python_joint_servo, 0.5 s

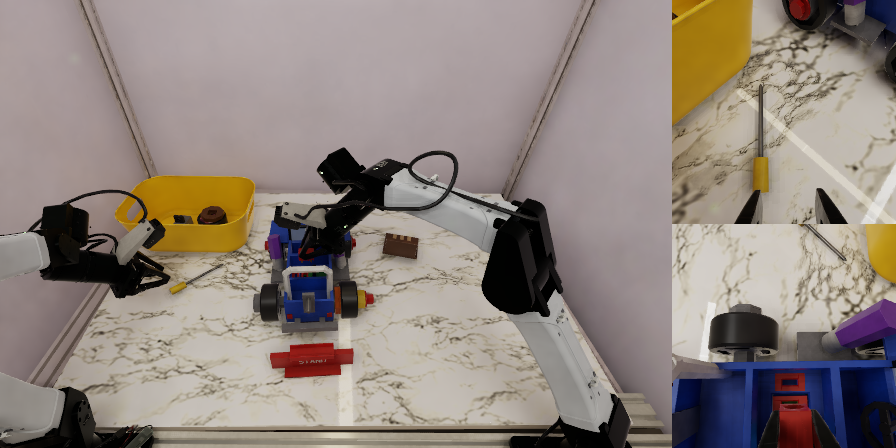R joints 46 134 129 -54 -28 -40, 336 61 146, -2 65 -76, 100 6 2, 16. L joints 14 79 45 -31 41 53, 309 371 102, 48 -54 -69, -73 -68 2, 32. Camera -161 -1 647, 76 0 -65, 0 -100 1
right.servo_j([0.811, 2.339, 2.244, -0.941, -0.494, -0.695])
right.gripper.move(0.016)
left.servo_j([0.250, 1.385, 0.781, -0.540, 0.717, 0.918])
left.gripper.move(0.032)

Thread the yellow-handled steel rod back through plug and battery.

right.servo_j([0.832, 2.397, 2.253, -0.886, -0.483, -0.664])
right.gripper.move(0.000)
left.servo_j([0.357, 1.504, 0.634, -0.267, 0.809, 0.976])
left.gripper.move(0.034)
